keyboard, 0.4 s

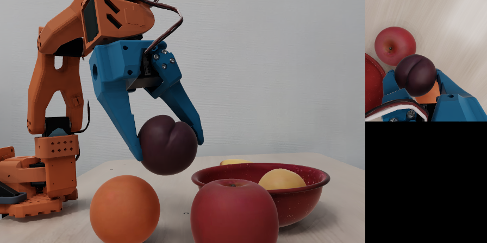R -28 28 281, 13 98 -17, -88 4 -46, 53. Camera 138, 0 3 100, 100 5 0

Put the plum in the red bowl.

> d38 w41 q10 x41
